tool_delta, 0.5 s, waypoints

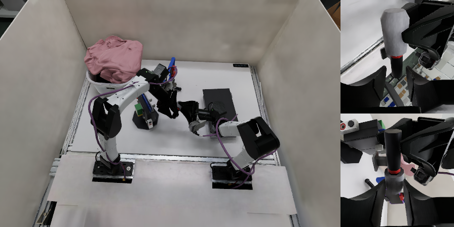R 69 797 483, -99 0 15, 4 -97 23, 32. L 34 781 431, 65 72 -26, 72 -69 -8, 40. Camera 988, 2 87 48, 100 -2 0

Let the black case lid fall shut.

R500500500500500500483 L497502500498500499501
